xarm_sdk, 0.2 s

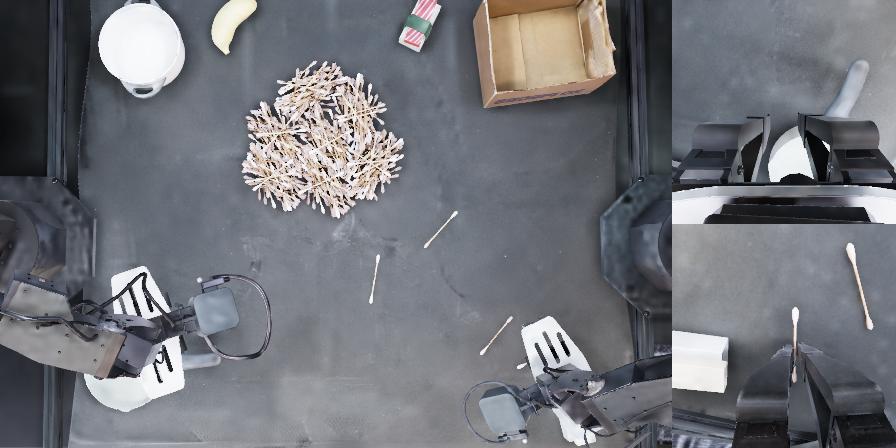R -159 -277 28, 2 -2 -100, 91 43 1, 1. L -105 243 77, -1 -1 -100, -95 -33 1, 23. Camera -9 7 858, 5 1 -100, 0 -100 -1
right.set_servo_cartesian([-159.5, -276.9, 27.9, 179.2, 1.4, 115.1])
right.set_gripper_position(8)
left.set_servo_cartesian([-104.6, 242.6, 76.8, 179.3, -0.7, -71.0])
left.set_gripper_position(303)

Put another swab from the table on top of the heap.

right.set_servo_cartesian([-145.7, -254.0, 72.0, 179.3, 0.3, 112.2])
right.set_gripper_position(0)
left.set_servo_cartesian([-167.1, 295.9, 69.7, 180.3, 0.6, -78.1])
left.set_gripper_position(306)
